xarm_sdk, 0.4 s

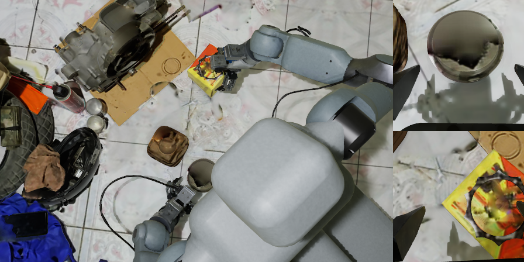R 363 -235 110, 28 41 -87, 82 -58 -1, 100. L 145 64 59, 10 -66 -74, -99 -14 0, 100. Camera 78 116 1739, 12 -11 -99, -69 -72 0
right.set_servo_cartesian([363.2, -235.0, 109.7, -179.2, -29.7, 54.4])
right.set_gripper_position(840)
left.set_servo_cartesian([144.5, 63.6, 58.8, -179.7, -42.1, -82.3])
left.set_gripper_position(842)

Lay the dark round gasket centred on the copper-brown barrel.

right.set_servo_cartesian([382.3, -251.3, 106.0, -179.9, -28.8, 51.2])
right.set_gripper_position(850)
left.set_servo_cartesian([144.5, 63.5, 58.8, -179.7, -42.1, -82.3])
left.set_gripper_position(850)
